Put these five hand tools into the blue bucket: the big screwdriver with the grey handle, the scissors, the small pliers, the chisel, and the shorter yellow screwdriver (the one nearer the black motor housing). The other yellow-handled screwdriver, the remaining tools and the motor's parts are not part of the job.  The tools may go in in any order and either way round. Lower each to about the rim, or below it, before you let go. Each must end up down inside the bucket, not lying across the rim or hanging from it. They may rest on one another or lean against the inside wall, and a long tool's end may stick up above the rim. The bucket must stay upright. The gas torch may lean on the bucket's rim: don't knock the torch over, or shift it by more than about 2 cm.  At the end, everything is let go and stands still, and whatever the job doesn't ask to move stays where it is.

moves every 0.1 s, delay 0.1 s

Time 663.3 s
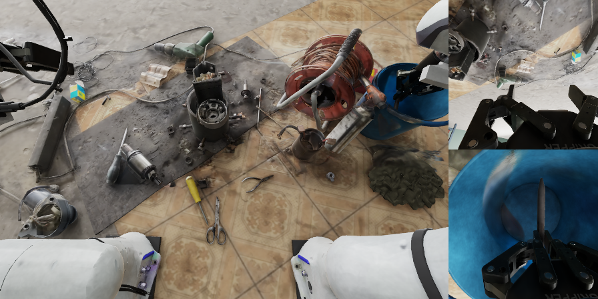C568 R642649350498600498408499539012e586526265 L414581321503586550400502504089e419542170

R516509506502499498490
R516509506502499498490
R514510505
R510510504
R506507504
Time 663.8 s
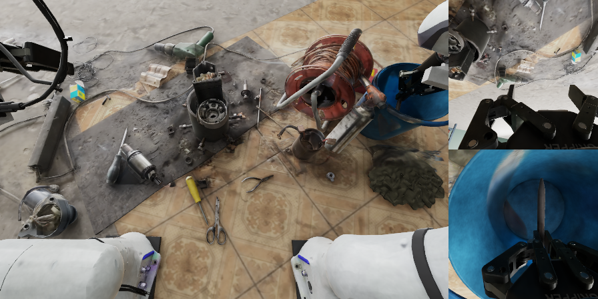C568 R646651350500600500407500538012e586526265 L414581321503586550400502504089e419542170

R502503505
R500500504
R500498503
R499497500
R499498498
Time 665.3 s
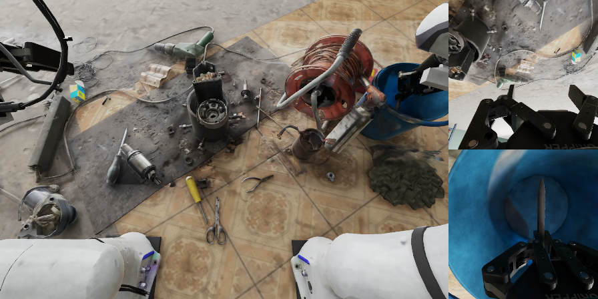C568 R647652352500600500407500538012e587527267 L414581321503586550400502504089e419542170

R499498499
R499498499
R499498499500500500530
R499498499500500500530
R499499500500500500530
R499500499500500500520
R499502499499500500507
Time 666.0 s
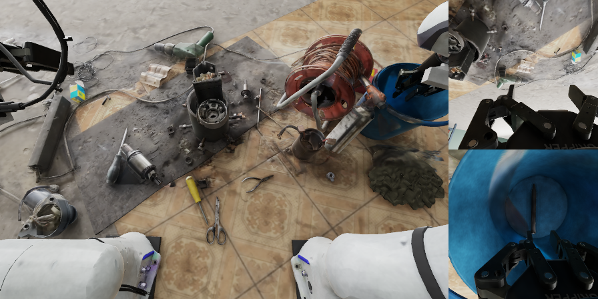C568 R647651352500600500407500538041e587527266 L414581321503586550400502504089e419542170

R499503499
R499503499
R500503500
R500503500
R500503500
R500503501
R501502501
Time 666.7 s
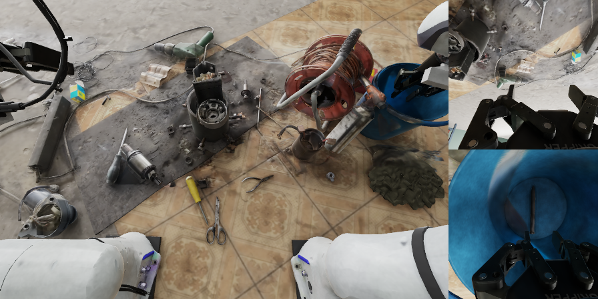C568 R646651351499600499407499537041e587527266 L414581321503586550400502504089e419542170

R500487500
R498473498
R487449489
R476429480500502500500
R461419467499505501500
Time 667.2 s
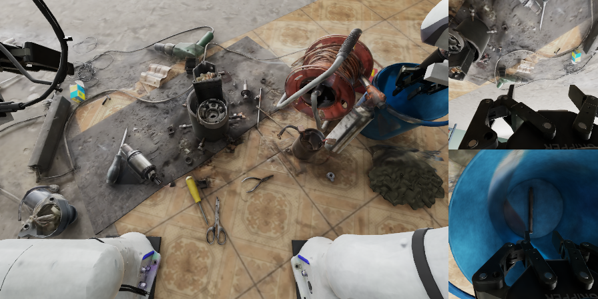C568 R643643351499600499408499538041e585524260 L414581321503586550400502504089e419542170

R449419456499508502500
R438431445498512504500
R431443440498514504500
R428464438497516505500
R426480440496517505500
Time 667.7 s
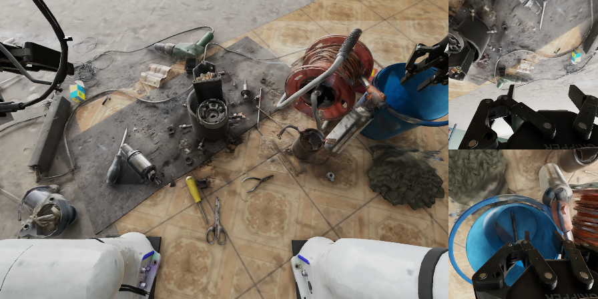C568 R621618336490599497415493553041e576516238 L414581321503586550400502504089e419542170

R424503443495518505500
R422519446494520506500
R421533451494521507500
R420539456494522508500
R423543461494523507500
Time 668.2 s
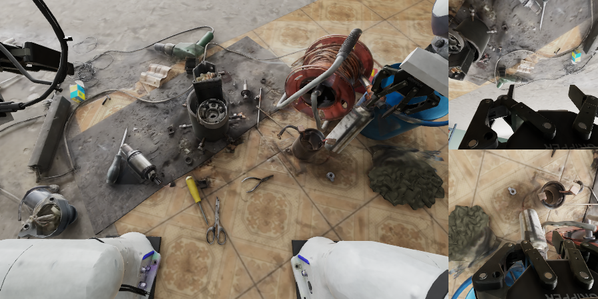C568 R592625317479597490431493572041e570514220 L414581321503586550400502504089e419542170

R425545464494523507500
R426546466494522506500
R428547467494521505500
R429548467495519504500
R430549468495517503500
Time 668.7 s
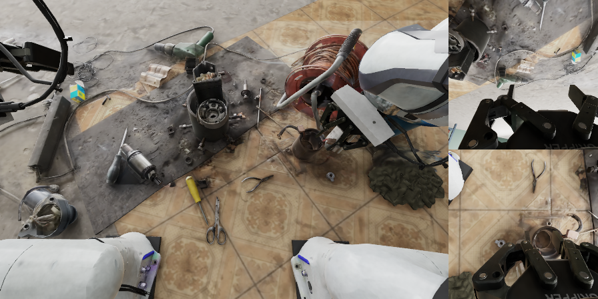C568 R562644304466593485453497588041e568514217 L414581321503586550400502504089e419542170

R432552469496514502500
R435555470496512501500
R444557475498508500500
R453558480498504499500
R469551488
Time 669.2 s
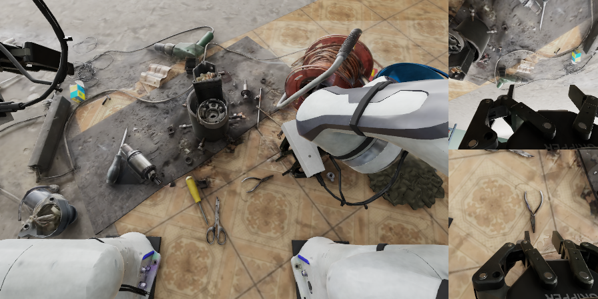C568 R537662292460591487468499595041e567514224 L414581321503586550400502504089e419542170

R481545495
R492531502
R496518508
R498509511
R497503511
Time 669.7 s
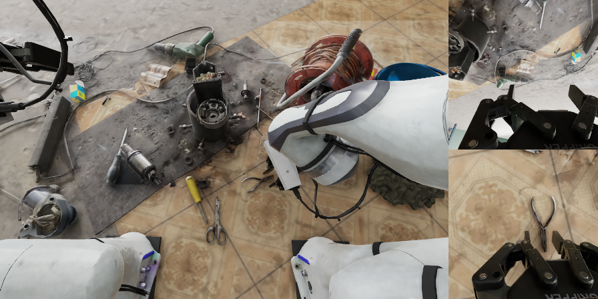C568 R532673288462591484467503594041e563515238 L414581321503586550400502504089e419542170

R498501510503499500500
R499501509503499500500
R499501507
R499502504
R500502502
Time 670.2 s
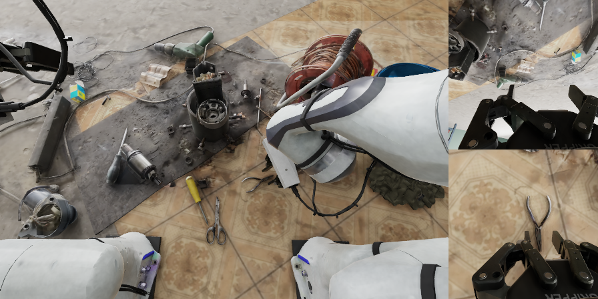C568 R532673291462591486467500594041e562515239 L414581321503586550400502504089e419542170

R501502501
R502502501
R502501501
hold
hold
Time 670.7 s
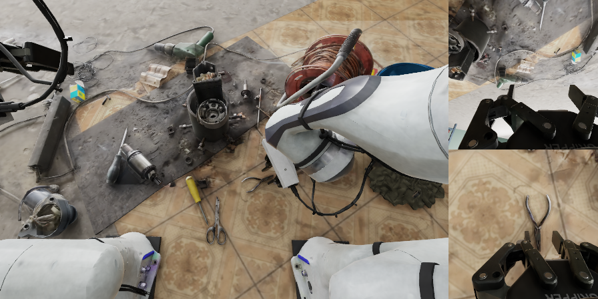C568 R532674291462591486466501594041e562515240 L414581321503586550400502504089e419542170

hold
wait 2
R498501500
R497504501
R497505501
R497508501500499500500
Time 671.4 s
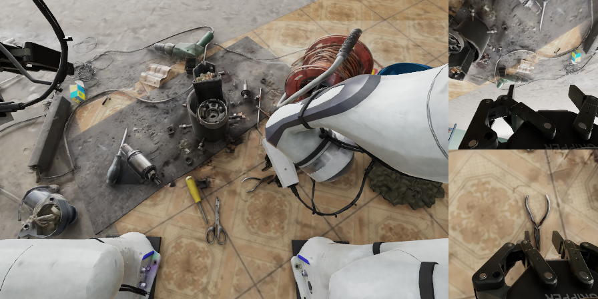C568 R531674291461591486467500594041e562516241 L414581321503586550400502504089e419542170

R497510501
R497509500
R498510500
R498510500
R499508500
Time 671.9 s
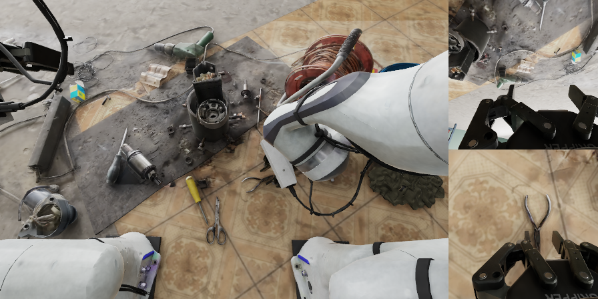C568 R531676291461591486466500594041e561516245 L414581321503586550400502504089e419542170

R499507500
R499507500
R499506500
R499507500
R499507500
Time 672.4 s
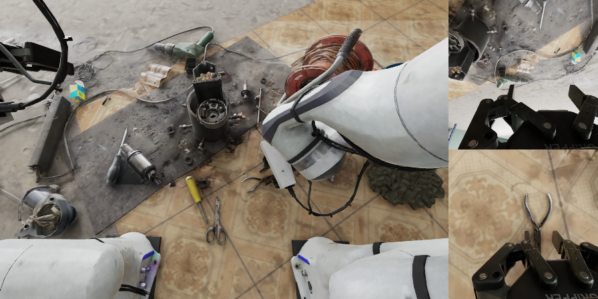C568 R531678291461591486466500594041e560517248 L414581321503586550400502504089e419542170

R499507500
R499507500
R499507500
R499507500
R500500500500500500500
